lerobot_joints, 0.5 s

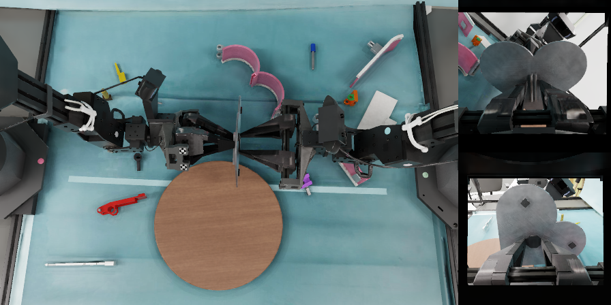R joints -4 15 53 -4 -62 2, 27 -17 138, 3 100 -8, 100 -3 0, 26. L joints 9 20 52 10 -77 -48, 33 14 136, -2 -100 8, -71 7 70, 20. Camera -184 37 815, 27 -3 -96, 2 -100 4
{"right_j1.pos": -3.9, "right_j2.pos": 14.6, "right_j3.pos": 52.8, "right_j4.pos": -3.6, "right_j5.pos": -62.5, "right_j6.pos": 1.5, "right_grip.pos": 40, "left_j1.pos": 8.9, "left_j2.pos": 19.6, "left_j3.pos": 51.7, "left_j4.pos": 10.0, "left_j5.pos": -77.2, "left_j6.pos": -47.5, "left_grip.pos": 31}

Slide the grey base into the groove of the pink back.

{"right_j1.pos": -3.9, "right_j2.pos": 14.6, "right_j3.pos": 52.8, "right_j4.pos": -3.7, "right_j5.pos": -62.5, "right_j6.pos": 1.5, "right_grip.pos": 59, "left_j1.pos": 9.0, "left_j2.pos": 19.7, "left_j3.pos": 51.7, "left_j4.pos": 10.5, "left_j5.pos": -77.4, "left_j6.pos": -47.9, "left_grip.pos": 0}
